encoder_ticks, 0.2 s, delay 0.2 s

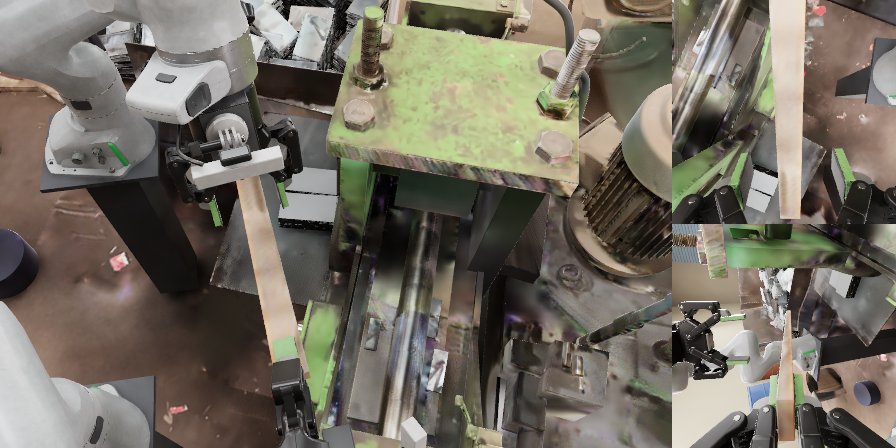R joints 29 -39 -63 -142 30 89 -30, 321 -313 383, -3 94 -33, 6 -33 -94, 13. L joints -55 -18 2 -128 -10 126 32, 295 -136 400, 6 -33 -94, -98 -18 0, 74. Camera 347 -490 974, 7 48 -87, 99 -14 0
2380,1608,1336,434,2388,3063,1710,13,1420,1838,2070,593,1936,3483,2414,74

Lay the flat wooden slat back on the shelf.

2371,1617,1342,440,2394,3065,1708,0,1419,1840,2071,600,1934,3478,2414,75
